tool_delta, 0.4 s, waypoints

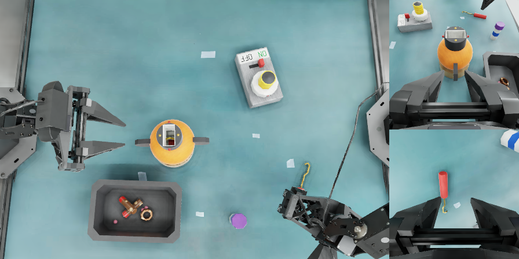R 230 711 -7, -15 96 23, -93 -22 29, 50. L -137 642 124, 88 48 -1, 1 -4 -100, 33. Camera 781, 2 98 20, 100 -2 0

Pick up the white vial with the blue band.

R504517489482535507499 L504504502499500500501
